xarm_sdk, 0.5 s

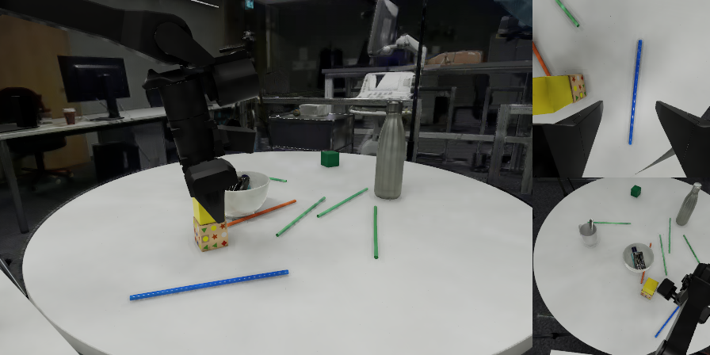R 372 -202 125, 18 -8 -98, -54 -84 -3, 61. Camera 52 -571 313, 74 61 -28, 63 -78 -3
arm.set_servo_cartesian([371.9, -202.3, 125.3, -178.2, -11.2, -32.9])
arm.set_gripper_position(598)

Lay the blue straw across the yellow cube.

arm.set_servo_cartesian([349.7, -208.6, 129.6, -180.1, -7.9, -36.1])
arm.set_gripper_position(607)
